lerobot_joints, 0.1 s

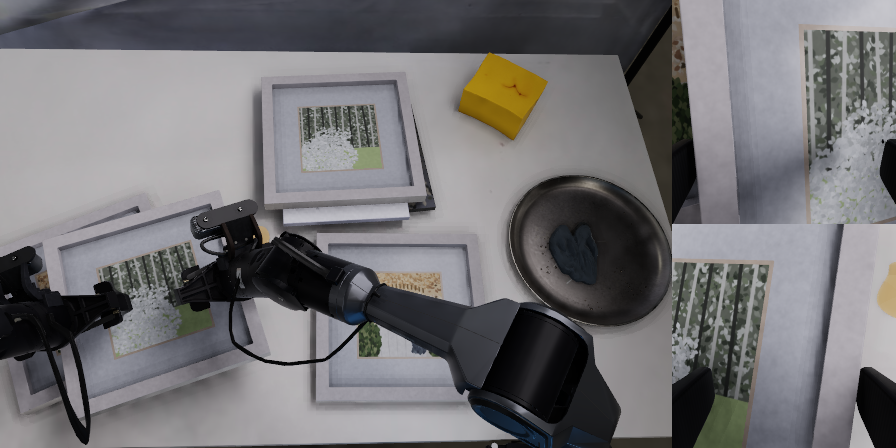R joints 64 115 -81 1 30 35, 275 117 102, 29 45 -85, 41 -86 -31, 80. L joints 12 68 -30 -26 44 17, 225 291 103, 35 -22 -91, 22 -93 30, 100. Camera 1 3 860, 42 -6 -91, -5 -100 4
{"right_j1.pos": 63.9, "right_j2.pos": 114.6, "right_j3.pos": -81.2, "right_j4.pos": 1.4, "right_j5.pos": 30.3, "right_j6.pos": 35.5, "right_grip.pos": 80, "left_j1.pos": 12.3, "left_j2.pos": 67.8, "left_j3.pos": -30.4, "left_j4.pos": -26.2, "left_j5.pos": 44.3, "left_j6.pos": 16.6, "left_grip.pos": 100}

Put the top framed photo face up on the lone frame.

{"right_j1.pos": 67.0, "right_j2.pos": 121.8, "right_j3.pos": -96.5, "right_j4.pos": 3.4, "right_j5.pos": 33.6, "right_j6.pos": 33.0, "right_grip.pos": 79, "left_j1.pos": 23.2, "left_j2.pos": 70.8, "left_j3.pos": -33.1, "left_j4.pos": -31.0, "left_j5.pos": 48.3, "left_j6.pos": 28.1, "left_grip.pos": 100}
